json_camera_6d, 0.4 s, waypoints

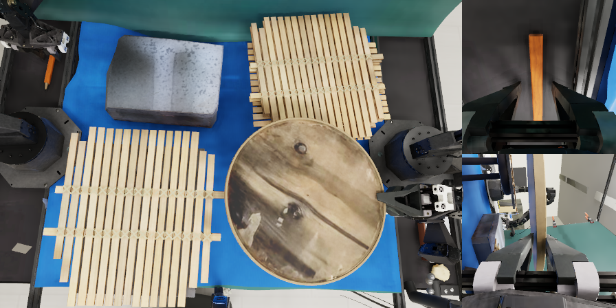R 285 86 588, -97 -8 -25, 26 -22 -94, 10. L -496 -270 840, -5 23 97, 100 7 3, 37. Camera 791, 5 -23 -97
{"right": {"position": [0.285, 0.086, 0.588], "rotation": [-0.023, 0.972, -0.235, 0.260, -0.221, -0.940], "gripper": 0.010}, "left": {"position": [-0.496, -0.270, 0.840], "rotation": [0.061, -0.970, 0.234, 0.997, 0.071, 0.034], "gripper": 0.037}}

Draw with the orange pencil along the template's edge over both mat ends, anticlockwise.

{"right": {"position": [0.221, 0.077, 0.557], "rotation": [-0.188, 0.953, -0.239, 0.211, -0.199, -0.957], "gripper": 0.000}, "left": {"position": [-0.496, -0.270, 0.840], "rotation": [0.074, -0.970, 0.233, 0.996, 0.083, 0.030], "gripper": 0.000}}
